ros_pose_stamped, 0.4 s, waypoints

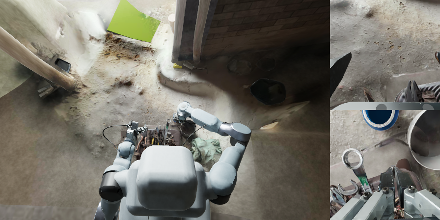R 433 -76 164, 0 9 -100, -34 -94 -8, 5. L 411 214 231, 79 -11 -60, -15 -99 -1, 101. Camera 27 7 1533, 35 1 -94, 4 -100 0
right_pose: {position: {x: 0.4326, y: -0.0764, z: 0.1636}, orientation: {x: -0.984, y: 0.171, z: 0.009, w: 0.044}}
right_gripper: {position: 0.0051}
left_pose: {position: {x: 0.4107, y: 0.2141, z: 0.2307}, orientation: {x: 0.893, y: -0.067, z: 0.445, w: 0.028}}
left_gripper: {position: 0.1014}

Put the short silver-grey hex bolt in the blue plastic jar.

right_pose: {position: {x: 0.5026, y: -0.0845, z: 0.1503}, orientation: {x: -0.983, y: 0.170, z: -0.009, w: 0.061}}
right_gripper: {position: 0.0000}
